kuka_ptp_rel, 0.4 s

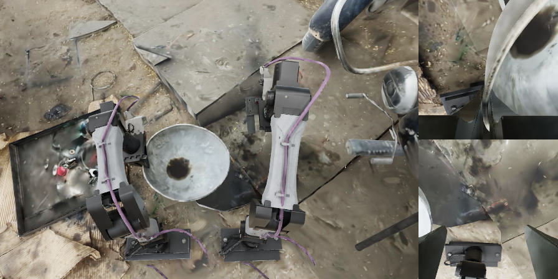R joints -11 86 109 -88 -5 -11, 274 -203 297, 43 1 -90, 3 -100 0, 87. L joints 17 87 79 -80 17 16, 231 186 167, 12 -28 -95, -1 -96 28, 3. Camera -111 -36 954, 48 1 -88, -3 -100 -2

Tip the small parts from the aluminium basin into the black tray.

L: PTP_REL {A1 -4.00, A2 2.61, A3 -5.40, A4 6.90, A5 0.78, A6 -1.17}
L: GRIP(0.0)
